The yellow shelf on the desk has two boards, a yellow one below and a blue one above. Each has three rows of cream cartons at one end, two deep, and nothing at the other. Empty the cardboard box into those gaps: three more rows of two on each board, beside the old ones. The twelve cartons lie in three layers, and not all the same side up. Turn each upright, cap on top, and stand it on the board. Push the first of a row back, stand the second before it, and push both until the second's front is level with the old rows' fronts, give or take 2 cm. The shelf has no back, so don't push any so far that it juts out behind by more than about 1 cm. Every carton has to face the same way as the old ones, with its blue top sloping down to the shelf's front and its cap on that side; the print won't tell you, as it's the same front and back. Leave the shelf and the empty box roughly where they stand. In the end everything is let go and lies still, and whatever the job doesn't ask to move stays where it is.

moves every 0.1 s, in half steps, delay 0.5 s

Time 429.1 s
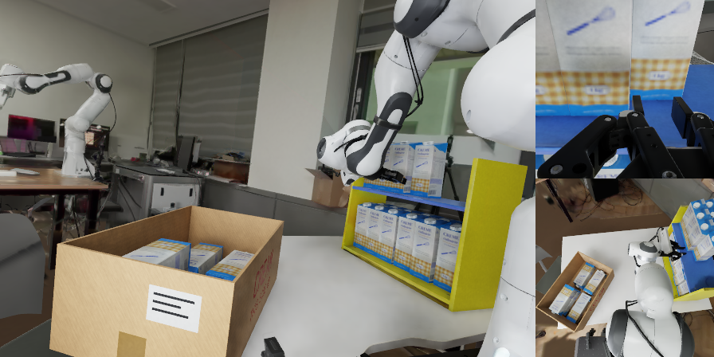C504 R620505506591521536537501407033e578424384

R425500419495526515540
R418504415493530519540
R431498433495524515540
R428500435496524514532
R427504431496526517523
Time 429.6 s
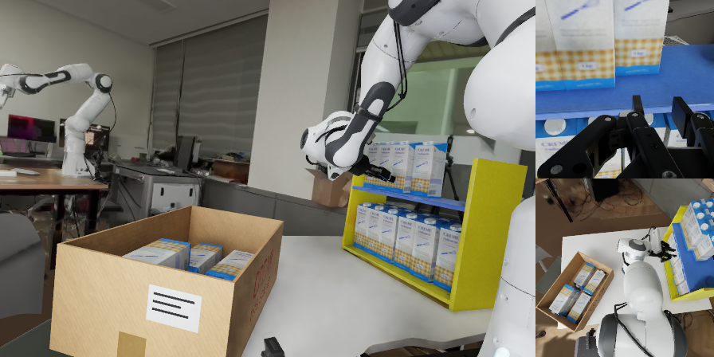C504 R608505497592527528528501404034e573422382

R416508424496530520513
R431506438496524514500
R427508437499526514500
R423514432500528516500
R412518426500532518500
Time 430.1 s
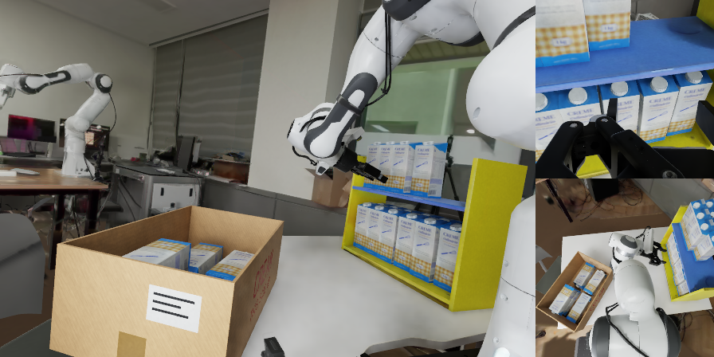C504 R597506488592537514515501401079e570422381

R426512439500526513500
R424512436500528513500
R420514432502530514500
R410516424502534517500
R426510439502526511500
